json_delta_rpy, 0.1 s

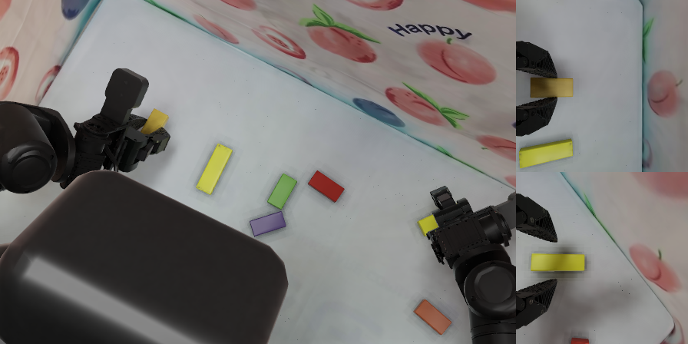R 381 -302 56, 28 -7 -96, -60 -79 -12, 55. L 272 232 70, 46 -1 -89, 0 -100 1, 29. Camera 123 -61 1168, 15 8 -99, 47 -88 0

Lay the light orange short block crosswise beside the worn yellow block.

{"left": {"position": {"x": -2.9, "y": -11.7, "z": 0.3}, "rotation": {"roll": -0.1, "pitch": 0.1, "yaw": -4.3}, "grip": 0.19}}
